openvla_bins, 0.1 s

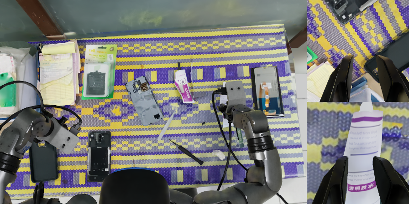R 238 14 938, -4 -19 98, 99 -11 2, 28. L -259 92 817, 11 28 95, -55 82 -18, 28. Camera 937, 0 -21 -98

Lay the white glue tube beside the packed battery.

128 128 128 128 128 128 67 128 128 128 128 128 128 92
